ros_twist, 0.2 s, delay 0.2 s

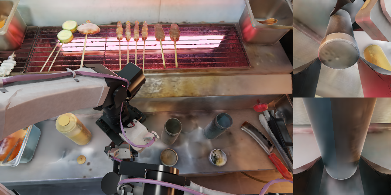R 243 86 27, 100 0 -4, 0 -100 -1, 57. L 255 90 153, -12 -12 -99, -70 71 0, 61. Camera 59 9 708, 46 -2 -89, -2 -100 1

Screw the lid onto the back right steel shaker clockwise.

right_twist: {linear: {x: 0.000, y: 0.000, z: 0.000}, angular: {x: 0.00, y: 0.00, z: 0.00}}
right_gripper: {position: 0.044}
left_twist: {linear: {x: -0.015, y: -0.021, z: 0.095}, angular: {x: 0.56, y: -0.45, z: 0.64}}
left_gripper: {position: 0.075}
